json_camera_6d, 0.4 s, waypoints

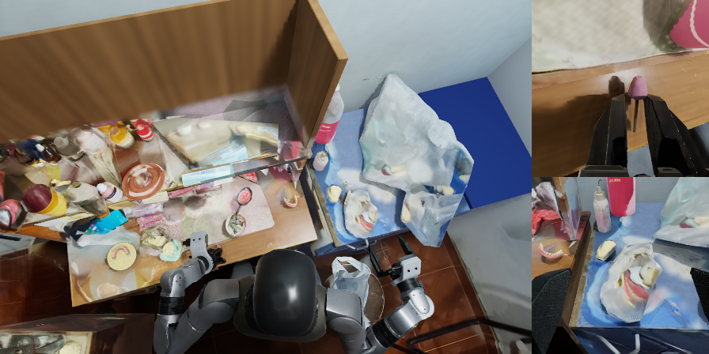R 328 184 887, -28 -81 52, 96 -26 11, 82. L -153 234 1035, 31 -13 94, 92 -22 -33, 11. Camera 1081, 1 -30 -95
{"right": {"position": [0.328, 0.184, 0.887], "rotation": [-0.044, -0.532, -0.845, 0.960, -0.257, 0.112], "gripper": 0.082}, "left": {"position": [-0.153, 0.234, 1.035], "rotation": [-0.250, -0.967, -0.052, 0.919, -0.220, -0.328], "gripper": 0.011}}

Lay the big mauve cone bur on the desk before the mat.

{"right": {"position": [0.328, 0.184, 0.887], "rotation": [-0.044, -0.532, -0.845, 0.960, -0.258, 0.112], "gripper": 0.082}, "left": {"position": [-0.150, 0.239, 1.038], "rotation": [-0.247, -0.968, -0.038, 0.918, -0.221, -0.328], "gripper": 0.000}}
